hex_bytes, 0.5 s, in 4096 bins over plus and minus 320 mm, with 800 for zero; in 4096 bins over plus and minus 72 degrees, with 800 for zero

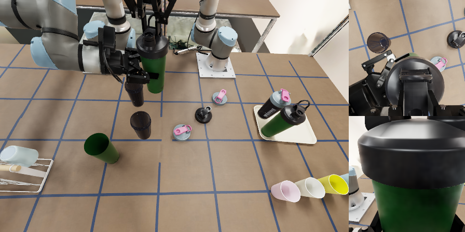R -39 358 397, 95 26 19, 20 1 -98, 78. L -47 224 393, -1 100 0, 97 1 -23, 31. Camera 709, 5 86 50, 100 -6 0

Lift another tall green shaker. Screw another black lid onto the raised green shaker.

7FE7FF80180080080092A80380280A7FF7F9ACAFFE
